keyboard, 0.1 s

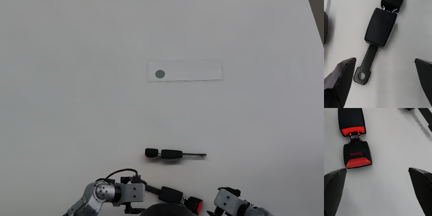R 165 930 80, -56 75 35, 52 -2 86, 70. L -58 930 94, 69 72 0, -1 1 -100, 71. Camera 1020, 0 92 39, 100 0 0

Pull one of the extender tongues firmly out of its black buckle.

R> a4 f2 q1 x1 L> d6 f2 e2 x1
